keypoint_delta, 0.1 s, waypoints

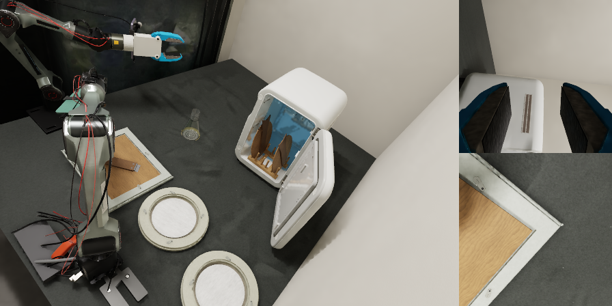R -280 809 716, -2 99 12, 9 -11 99, 23. L -60 541 1083, 95 -2 30, -6 -99 11, 49. Camera 863, 19 69 70, 96 -27 0

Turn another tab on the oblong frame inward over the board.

R492495507493499505504501494 L501501500499495499499504500
